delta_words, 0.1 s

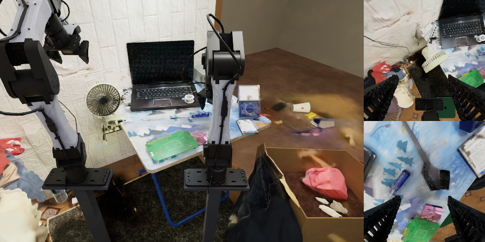R 127 554 843, 5 100 7, 73 1 -68, 92. L -385 308 797, 0 88 47, 100 0 -1, 94. Camera 625, 0 59 81, 100 0 0

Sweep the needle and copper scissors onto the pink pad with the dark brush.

R left 1 up 10 near 12 tipnear 1 tipright 1 open 1 L right 0
